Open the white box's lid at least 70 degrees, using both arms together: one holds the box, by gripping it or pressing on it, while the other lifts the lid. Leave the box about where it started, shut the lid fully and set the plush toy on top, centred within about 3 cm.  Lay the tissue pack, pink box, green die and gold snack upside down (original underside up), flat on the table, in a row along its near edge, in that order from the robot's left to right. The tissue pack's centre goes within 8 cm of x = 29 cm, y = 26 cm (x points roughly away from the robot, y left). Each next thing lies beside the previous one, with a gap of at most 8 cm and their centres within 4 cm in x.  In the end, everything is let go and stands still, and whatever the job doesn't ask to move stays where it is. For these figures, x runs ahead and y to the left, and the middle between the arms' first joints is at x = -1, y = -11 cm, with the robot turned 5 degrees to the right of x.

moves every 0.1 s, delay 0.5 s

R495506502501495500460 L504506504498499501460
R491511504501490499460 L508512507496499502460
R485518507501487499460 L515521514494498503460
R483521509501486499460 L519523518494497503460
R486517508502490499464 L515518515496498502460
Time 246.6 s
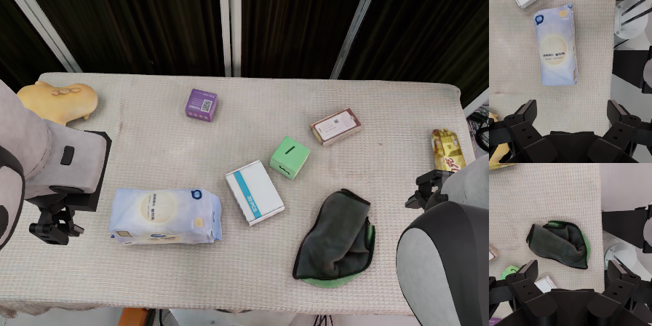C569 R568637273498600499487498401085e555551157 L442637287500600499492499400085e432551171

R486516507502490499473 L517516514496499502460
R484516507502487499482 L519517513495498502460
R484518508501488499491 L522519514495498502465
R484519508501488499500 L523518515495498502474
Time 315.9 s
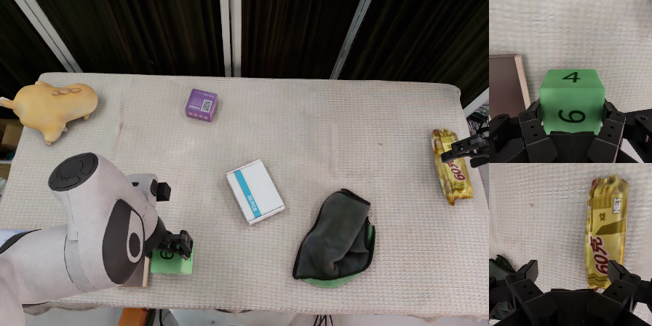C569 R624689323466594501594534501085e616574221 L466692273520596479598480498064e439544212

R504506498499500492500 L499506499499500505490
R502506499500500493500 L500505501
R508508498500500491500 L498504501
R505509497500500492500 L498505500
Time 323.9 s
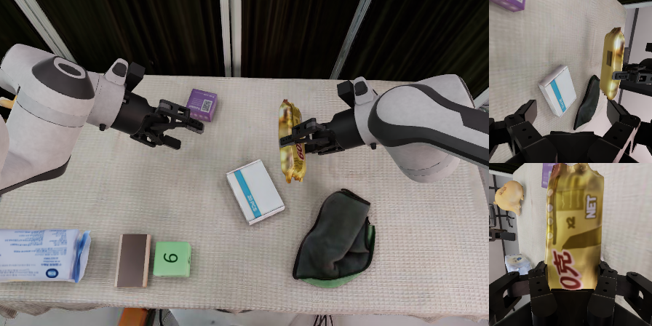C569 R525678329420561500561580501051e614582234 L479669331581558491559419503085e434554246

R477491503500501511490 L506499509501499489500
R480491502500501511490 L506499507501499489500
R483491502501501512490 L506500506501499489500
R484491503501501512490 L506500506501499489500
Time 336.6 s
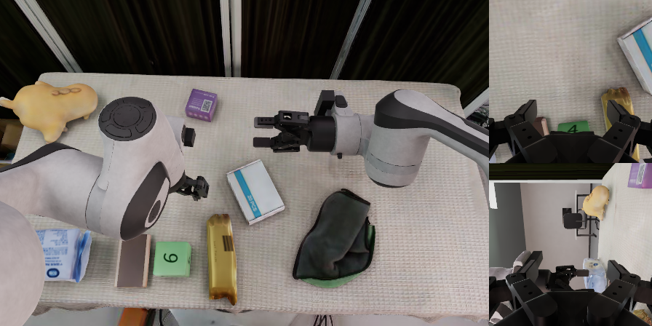C569 R508667333400501503501600500084e626615239 L466682306500600501598500482085e440545220

R501501502 L475496522500506500500
R502501503 L475496523500506500500
R502501503 L476496523500505500500
R502502503 L475496522499505500500
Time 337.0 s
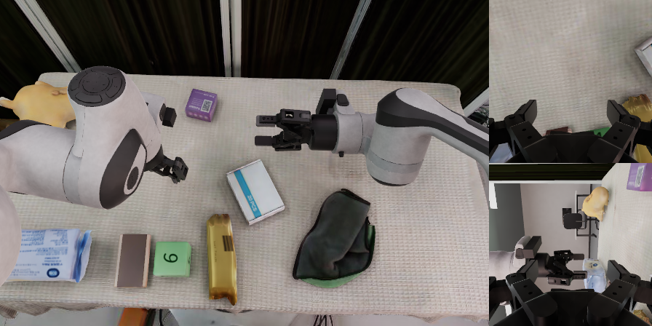C569 R509668333400501503501600500084e625616239 L456679316500600500597500474085e438546224

R501502503 L475495523500506500500
R501502503 L477496522500506500500
R501501503 L477497521500506500500
R502501503 L477497522499506500500
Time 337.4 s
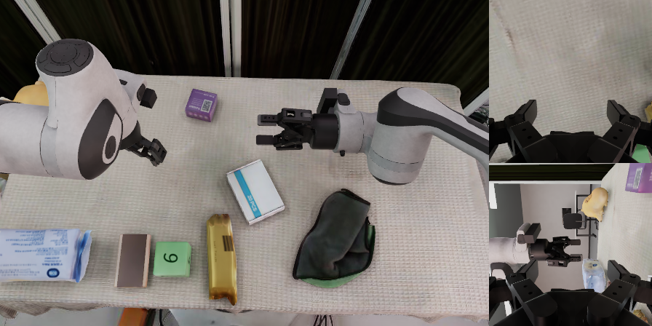C569 R510668334400501503501600500084e625616239 L445678325500600500594500466085e437547230

R502501503 L478497521500505500500
R502502504 L478497520500506500500
R502502504 L478497521500507500500
R501502503 L482498517499505500500
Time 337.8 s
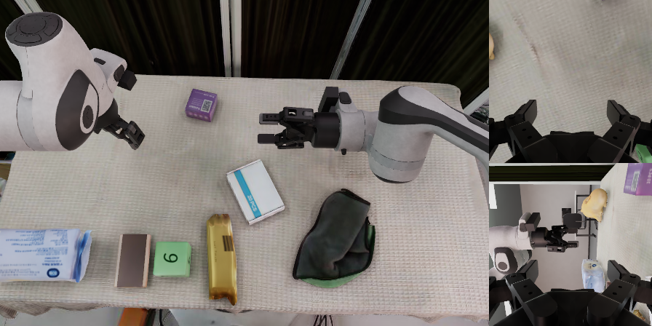C569 R510668335400501502501600500084e625616239 L436676334500600500591500458085e435549235

R501501503 L481499518500506500500
R502501503 L480499520500508500500
R502501503 L483498516500504500500
R502502503 L483500515499504499500
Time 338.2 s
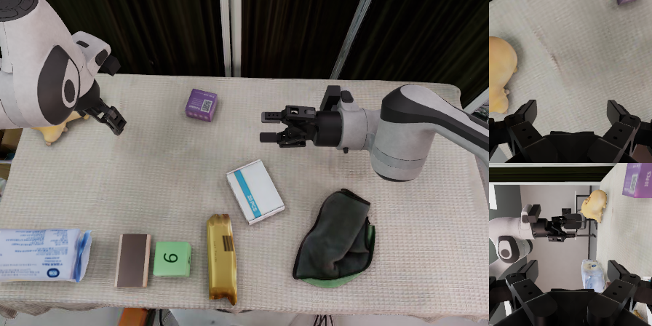C569 R512669336400501503501600500084e625616240 L425675344500600500586500449085e433552242

R501502503 L485499517500508500500
R502501504 L478500521500509500500
R502501504 L477501520500508500500
R503501504 L482502517500508500500
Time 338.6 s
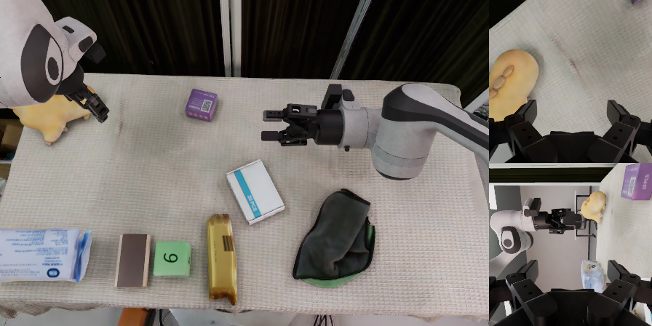C569 R513669337400501502501600500084e625616240 L417675351500600500582500442085e431555248

R502501504 L485501516500509500500
R502500504 L487502513500509500500
R501500503 L488504512500508500500
R502499503 L490505509500508500500
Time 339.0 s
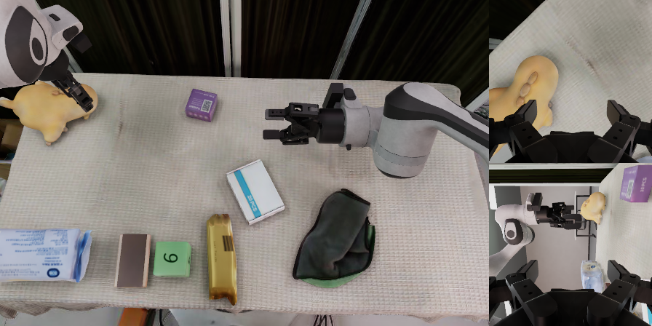C569 R513669338400501502501600500084e625616240 L410675358500600500575500433085e428559253

R502499503 L491504509499509500500
R501499502 L495501505500505500500
R500498501 L496502504500504500500
R499498501 L497503503500506500500
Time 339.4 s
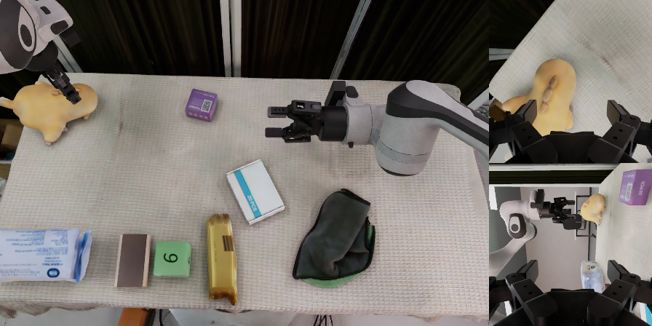C569 R515669339400501502501600500084e624617241 L404677364500600500565500424085e425563258

R500498501 L497504503500505501500
R500498501 L497504503500505501500
R500497501 L498504503500507500500
R500497501 L497504503500505500500
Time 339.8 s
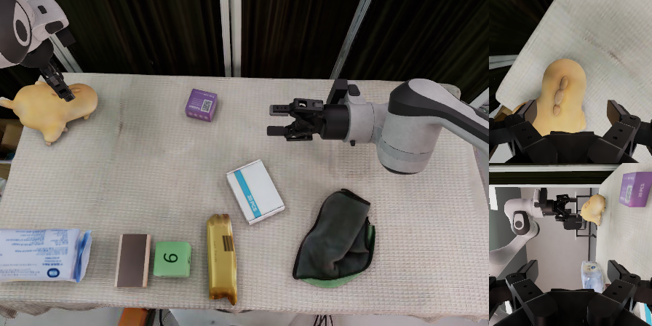C569 R516669340400501502501600500084e624617241 L401678367501600500557499418085e423566261

L497504502500504500500
R500498500 L500504501500504501500
hold
hold
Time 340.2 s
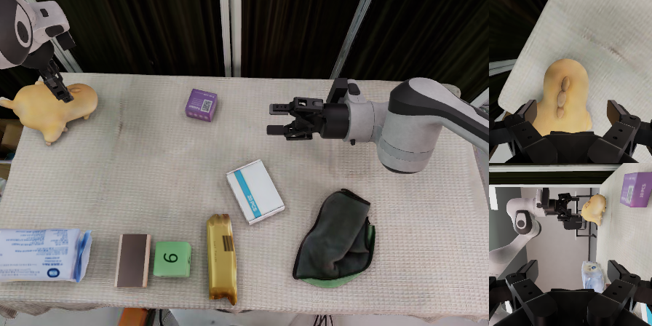C569 R515668340400501502501600500084e624616241 L400680368500600500549499413085e423568262

hold
L499498500
hold
hold
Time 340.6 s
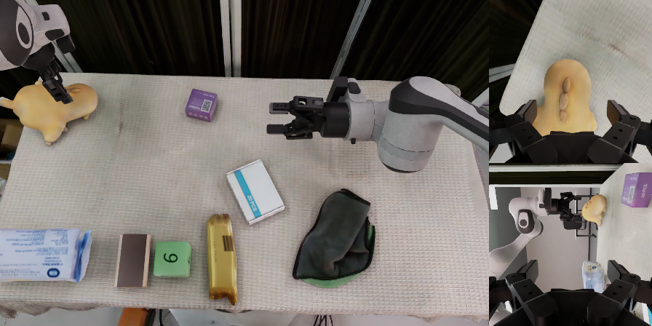C569 R515667340400501502501600500084e624616241 L399682368501600499544499410085e422569263

hold
hold
hold
hold
hold
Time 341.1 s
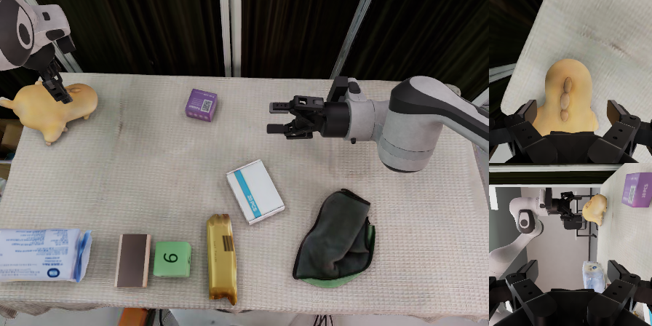C569 R515667340400501502501600500084e624616241 L399682369500600500544500410085e422569263

L499506502
L497513503
L496521505501501500500
L496523506
L498520504
L499517502
L500514502
L500513502
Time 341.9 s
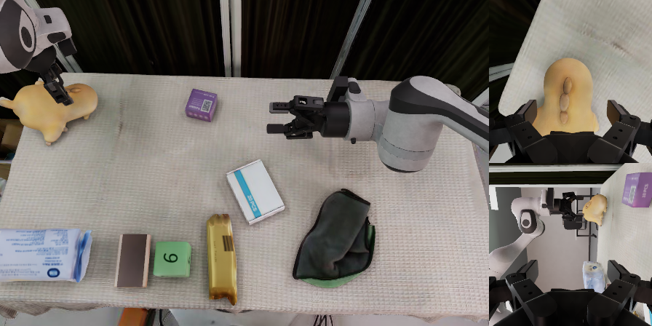C569 R515667340400501502501600500084e624616241 L399685369500600499544500410085e422570264

L500508502
L500507502
L500507502
L500507502
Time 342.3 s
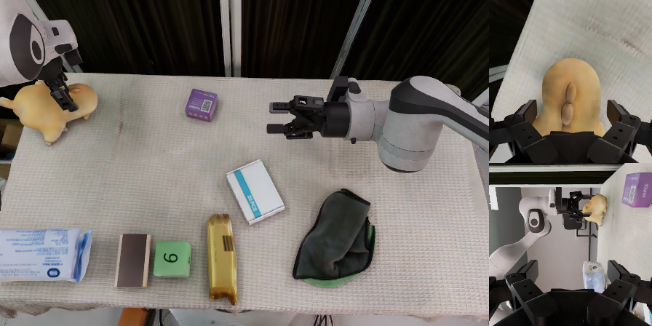C569 R515667340400501502501600500084e624616241 L398694369500600500543500410085e421574268

L500507502
L500506502
L500506502
L500507502
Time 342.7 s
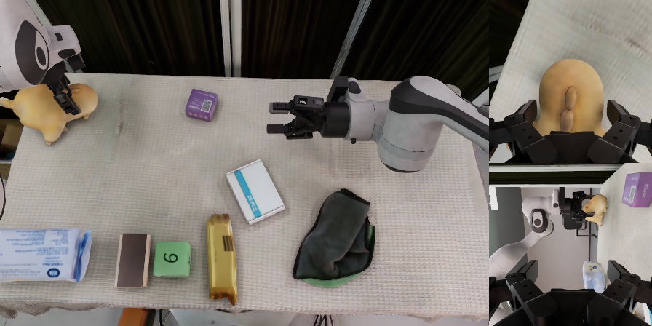C569 R515667340400501502501600500084e624616241 L398697369500600500543500410085e421576269

L500506502
L500504502500500499460
L500502502500500499460
L500501502500500499460
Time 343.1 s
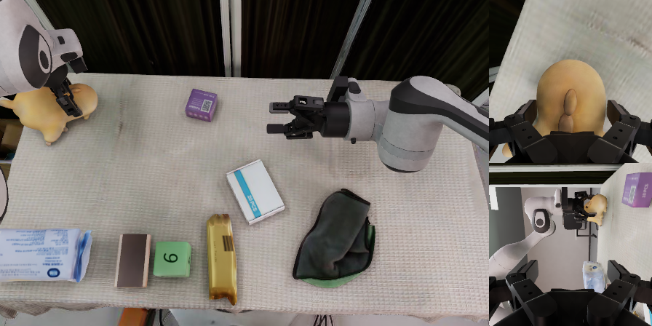C569 R515667340400501502501600500084e624616241 L398700369500600500543500410085e420577269

L500502501500501499460
L500502501500501499460
L500502501500500500460
L501501501
